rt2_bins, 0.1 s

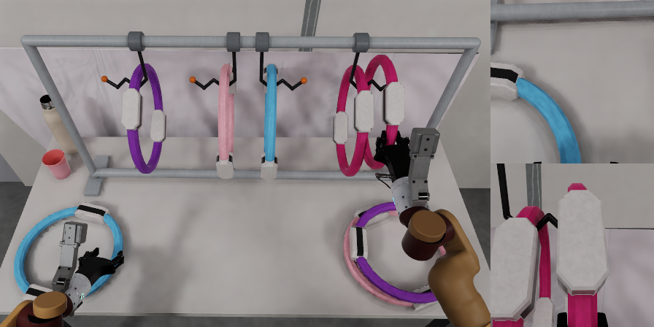R 591 -327 342, 99 -5 -9, -5 -100 1, 22. L 451 346 76, 79 -14 -60, -17 -99 0, 55. Camera 1 1 1008, 62 -1 -79, -2 -100 -1

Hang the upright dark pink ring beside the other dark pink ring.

0 128 129 122 128 128 128 255 128 128 128 128 128 128 51
